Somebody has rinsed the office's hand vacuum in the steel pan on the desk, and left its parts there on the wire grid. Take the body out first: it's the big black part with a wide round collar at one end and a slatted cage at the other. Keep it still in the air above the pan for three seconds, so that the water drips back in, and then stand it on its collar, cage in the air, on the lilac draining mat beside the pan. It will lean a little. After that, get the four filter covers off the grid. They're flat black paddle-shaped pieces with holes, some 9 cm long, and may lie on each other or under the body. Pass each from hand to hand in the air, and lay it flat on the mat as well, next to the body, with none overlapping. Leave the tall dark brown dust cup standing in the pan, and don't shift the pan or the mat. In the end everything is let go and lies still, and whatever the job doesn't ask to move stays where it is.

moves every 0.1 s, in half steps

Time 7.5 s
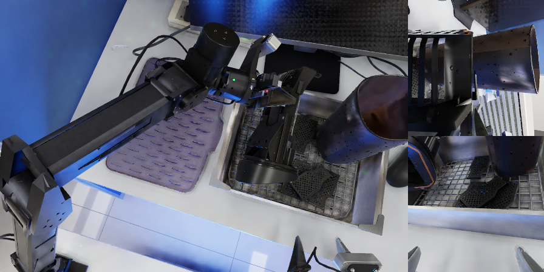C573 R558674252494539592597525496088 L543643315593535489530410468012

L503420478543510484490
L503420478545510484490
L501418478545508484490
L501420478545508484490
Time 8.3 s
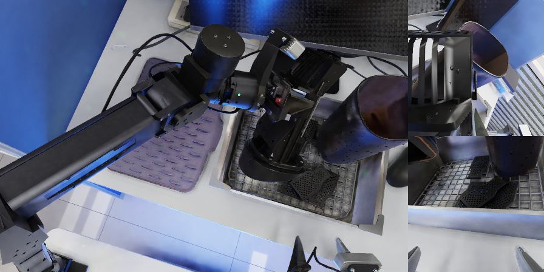C573 R558674252494539592597525496088 L545627308595530496518433428012

L496468502508502492490
L496468502506500492490
L496468500504502492490
L496468500504502492490
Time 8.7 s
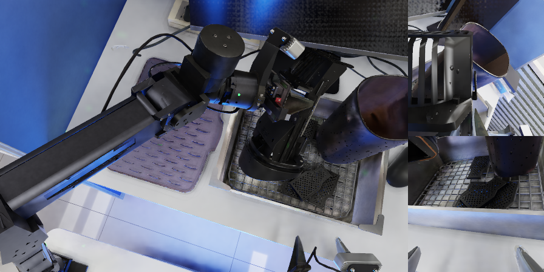C573 R558674252494539592597525496088 L545626308595530496518433428012

L496470500504502492490
L498474498504502494490
L500484498
L500494498
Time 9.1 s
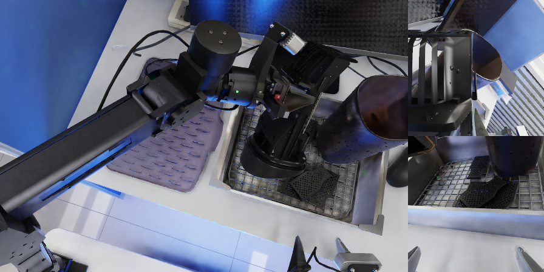C573 R558674252494539592597525496088 L544623308596527496516434427012

hold
hold
hold
hold
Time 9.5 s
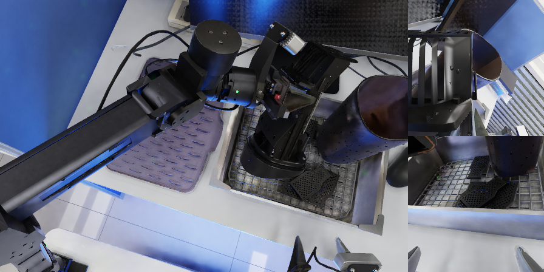C573 R558674252494539592597525496088 L544623308596527496515434426012

hold
hold
hold
hold
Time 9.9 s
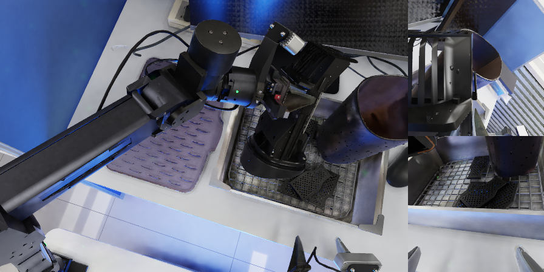C573 R558674252494539592597525496088 L544623308596527496515434426012

hold
hold
hold
hold
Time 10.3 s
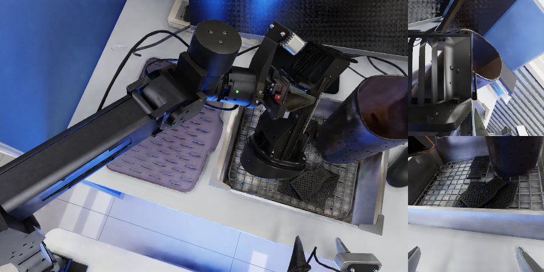C573 R558674252494539592597525496088 L544623308596527496515434426012

hold
hold
hold
hold
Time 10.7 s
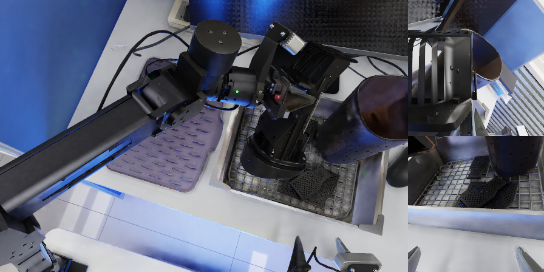C573 R558674252494539592597525496088 L544623308596527496515434426012

hold
hold
hold
hold
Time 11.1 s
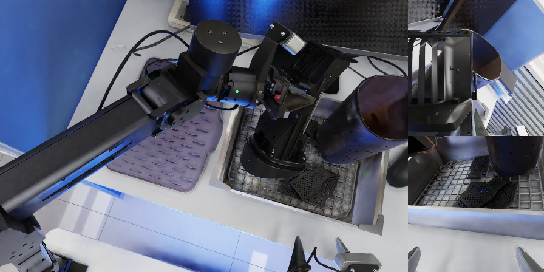C573 R558674252494539592597525496088 L544623308596527496515434426012

hold
hold
hold
hold
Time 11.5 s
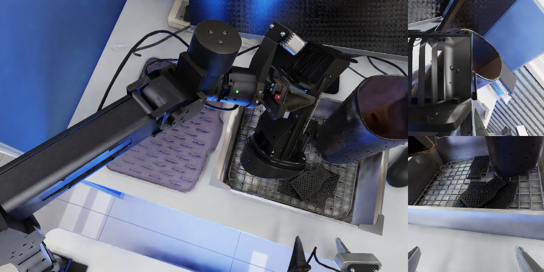C573 R558674252494539592597525496088 L544623308596527496515434426012

hold
hold
hold
hold
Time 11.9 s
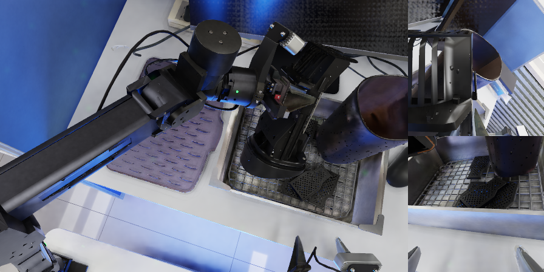C573 R558674252494539592597525496088 L544623308596527496515434426012

hold
hold
hold
hold
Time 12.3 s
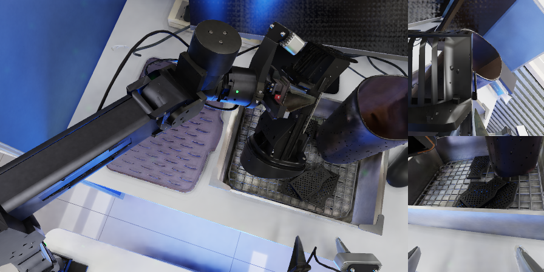C573 R558674252494539592597525496088 L544623308596527496515434427012

hold
hold
hold
hold
R496492498496494492500 L472492503510504502490
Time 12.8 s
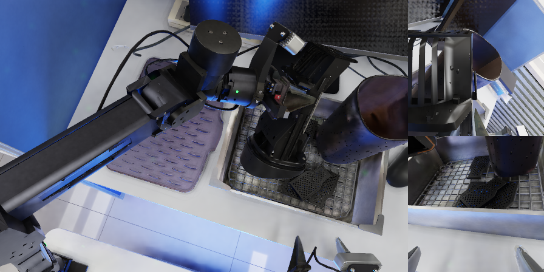C573 R558674252494540592597524496088 L544623308596527496515434426012

R492482494489488484500 L442482508520508503490
R490476494489484478500 L428478509524510505490
R490478494489482476500 L426488513526510505490
R490480494487480476500 L428502509526512505490
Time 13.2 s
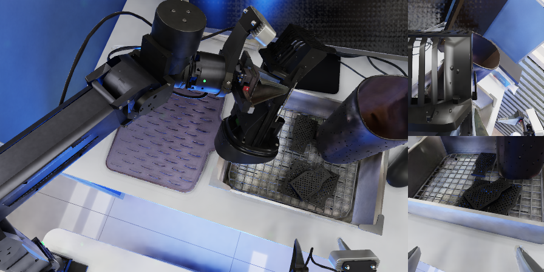C573 R557670251491547588599512503088 L531617311596529495512447416012

R490480494487480478500 L430506509524514503490
R488478496487480478500 L433512519528512499490
R486478497487478476500 L435522525530512495490
R488480498489480478500 L445524526526510495490
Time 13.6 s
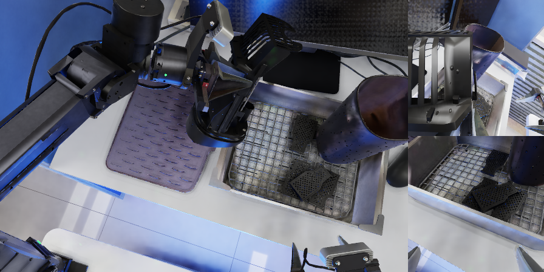C573 R555665251487555582599500516088 L517619315595530494507460408012

R492482498489480480500 L457534532526508493490
R492482500489480480500 L465542535528510491490
R488480500491478480500 L467550539530510491490
R488480500491478480500 L472558541528508491490
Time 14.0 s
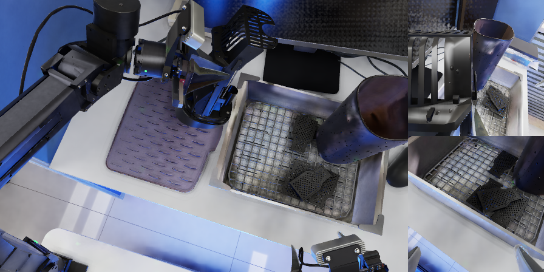C573 R554661251485562577596490527088 L510626322596526495502476403012

R488480502489476480500 L475566539524506493490
R488482504489476482500 L477568537524508493490
R490490500494484488500 L487544523518506495490
R490490500496484488500 L487548517516506495490
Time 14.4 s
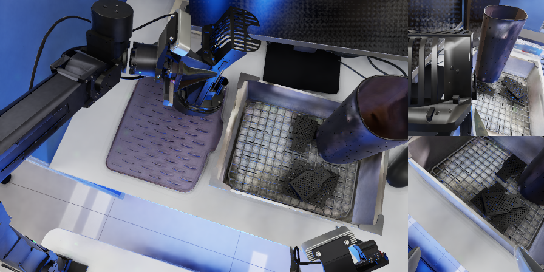C573 R552658252482568572590482539088 L506636328597523496499487401012

R490484504493480486500 L485558517516506493490
R490480508491476484500 L479578523516506493490
R490488502494482490500 L485554517512502498490
R488490502494480488500 L492550506510504498490
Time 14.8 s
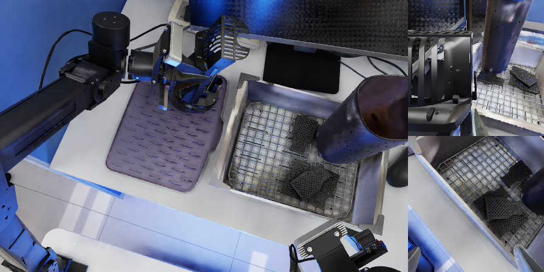C573 R551655254480572566584477550088 L502647332598522496498494400012

R486484507493476484500 L494560500510504496490
R486482511493476486500 L492568502508504498490
R484482513493470484500 L494544500
R481482515491464480500 L498514502
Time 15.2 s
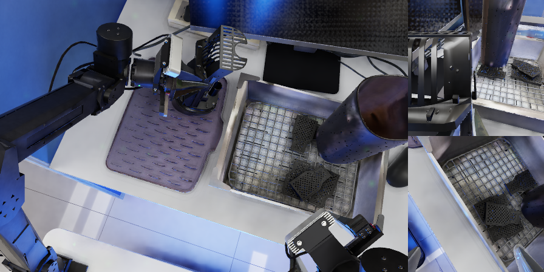C573 R549652257478577560572471563088 L502654331598520495495498400012

R479478519493460480500 L498512502
R479480521491458480500 L498512502
R477482523493456480500 L500512500
R477484523495456482500 L500512500
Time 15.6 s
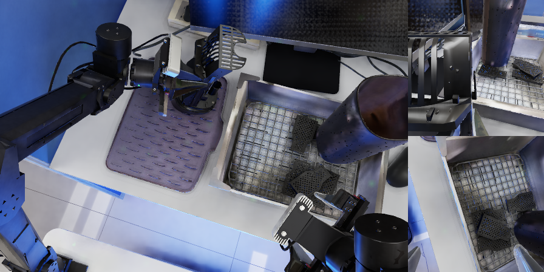C573 R545648263475582551550466580088 L502654332598520495495498400012

R477488525497456482500 L498510500
R477490527497456482500 L498510500
R481498527497456482500 L498508502
R485504525495456482500 L500508502
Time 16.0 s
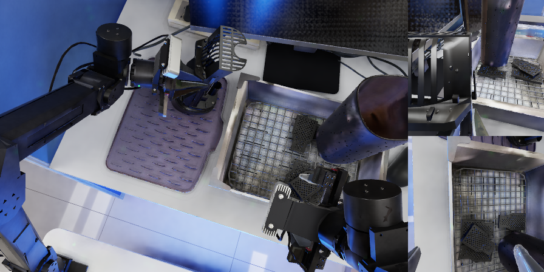C573 R542646270473586543524463590088 L502655331598519494494499400012

R491512522495458482500 L500508502
R493518520495458480500 L498506502
R497524518493458480500 L498506502
R503526518493458480500 L500506502
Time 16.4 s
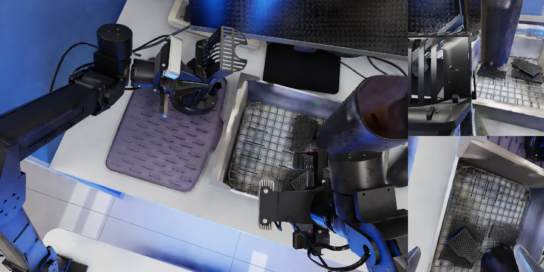C573 R541650275474591533495465593088 L502655331598520494494500400012

R509532514493458478500 L498506502
R513534514493458478500 L498504502
R514538509491458478500 L498504500
R516540507489460478500 L498504500
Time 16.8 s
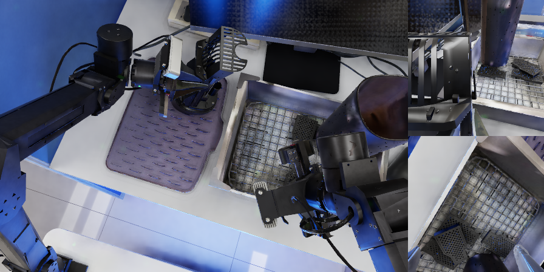C573 R543657279480595523468471590088 L502655331598520494494500400012

R518540503489460478500
R520542503487460480500
R522542499487458482500
R524544497485458483500
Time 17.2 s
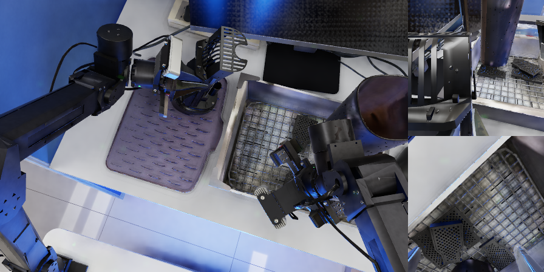C573 R546665281487598512444482581088 L502655331598520494494500400012

R524540493485460483500
R522534491485466487500
R518526489488472490500
R512514490492484494500
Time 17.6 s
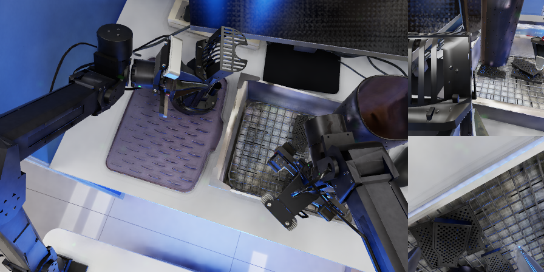C573 R550672281493600504428492569088 L502655331598520494494500400012

R510512490492486494500
R510512490492486494500
R510514488490486494500
R510512488490486496500
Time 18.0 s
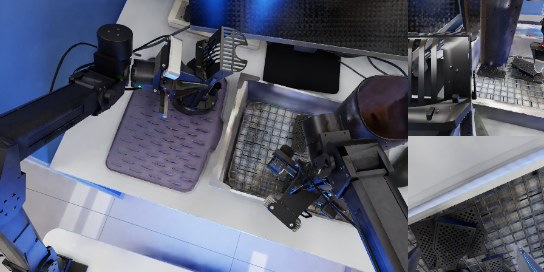C573 R551674281496600501423496564088 L502655331598520494494500400012

R512512488490488496500
R512512488492488494500
R508508490492490496500
R506504490494494498500
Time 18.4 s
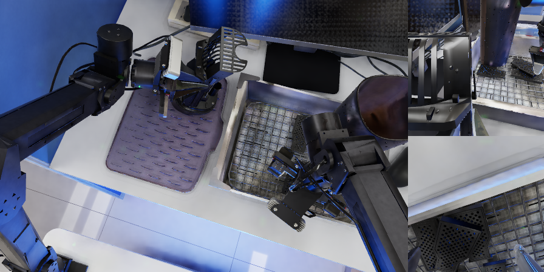C573 R552676281498600498419499559088 L502655331598520494494500400012

R504502490494496498500
R502500490
R502500490
R502500490
